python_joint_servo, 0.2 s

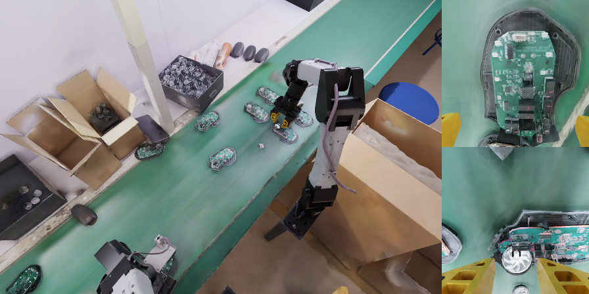R joints -41 121 86 -67 -11 46, 280 -430 36, -2 29 -96, -100 -3 1, 31. L joints 7 84 41 -47 0 83, 214 260 32, 1 0 -100, -97 -25 -1, 90. Camera 80 115 811, 33 -34 -88, -72 -70 0
right.servo_j([-0.724, 2.117, 1.505, -1.175, -0.195, 0.806])
right.gripper.move(0.031)
left.servo_j([0.129, 1.472, 0.720, -0.815, 0.005, 1.449])
left.gripper.move(0.090)

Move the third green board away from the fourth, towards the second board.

right.servo_j([-0.693, 1.968, 1.492, -1.186, -0.166, 0.861])
right.gripper.move(0.030)
left.servo_j([0.125, 1.510, 0.673, -0.745, 0.004, 1.454])
left.gripper.move(0.089)
